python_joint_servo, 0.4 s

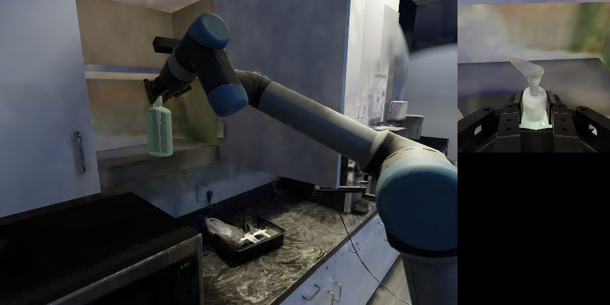R joints -196 -73 49 -126 -108 10, 721 -149 711, 71 -53 -47, -59 -80 0, 25. Camera 351 542 729, 23 -95 -22, -97 -24 0
arm.servo_j([-3.427, -1.281, 0.857, -2.207, -1.880, 0.167])
arm.gripper.move(0.025)

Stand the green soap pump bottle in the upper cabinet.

arm.servo_j([-3.507, -1.114, 0.629, -2.154, -1.780, 0.113])
arm.gripper.move(0.000)
